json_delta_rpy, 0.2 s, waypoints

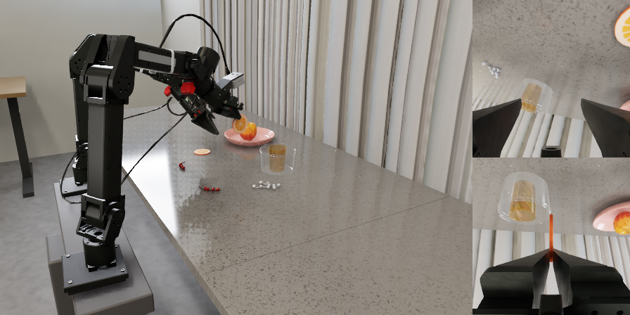R 422 8 175, 74 20 -65, -25 97 1, 3. L 403 145 97, 47 -52 -71, 45 84 -32, 73. Camera -31 -1004 457, 38 86 -34, 91 -41 0

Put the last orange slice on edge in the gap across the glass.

{"right": {"position": {"x": 8.8, "y": 0.9, "z": -1.4}, "rotation": {"roll": 0.0, "pitch": -0.1, "yaw": -1.8}, "grip": 0.00}, "left": {"position": {"x": -3.5, "y": 15.8, "z": -11.2}, "rotation": {"roll": 4.8, "pitch": 8.1, "yaw": 6.9}, "grip": 0.89}}
